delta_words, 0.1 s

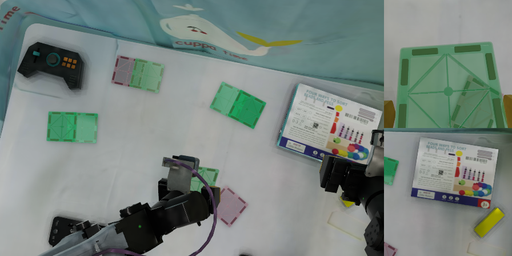R 309 784 -1, 9 89 46, 99 -2 -17, 93. L 18 1006 -49, 46 82 34, 89 -43 -16, 74. Camera 1087, 1 100 9, 100 -1 0

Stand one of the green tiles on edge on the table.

R right 0 L left 5 up 22 away 3 tipnear 11 ccw 8 tipright 5 close 12
